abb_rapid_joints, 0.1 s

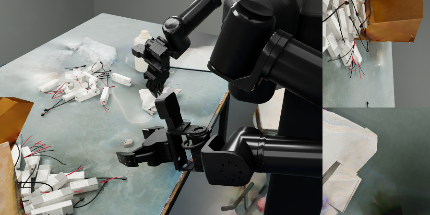R joints 103 -120 -63 -106 -145 1 -65, 401 -323 47, 12 -24 -96, -49 -86 16, 9. L joints 73 11 8 -149 9 3 -3, 255 230 199, 95 -15 -28, -15 -99 -1, 107. Camera -115 939 753, 32 -81 -49, -93 -37 0
T_ROB_R: MoveAbsJ [102.8,-120.4,-63.5,-106.3,-145.2,0.6,-64.6], vmax, fine, tool0;
T_ROB_R: g_MoveTo 9.1;
T_ROB_L: MoveAbsJ [73.1,10.6,7.6,-148.7,8.8,2.8,-2.7], vmax, fine, tool0;
T_ROB_L: g_MoveTo 107.4;

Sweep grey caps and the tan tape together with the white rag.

T_ROB_R: MoveAbsJ [104.6,-121.9,-64.0,-110.3,-146.5,-6.7,-67.7], vmax, fine, tool0;
T_ROB_R: g_MoveTo 0.0;
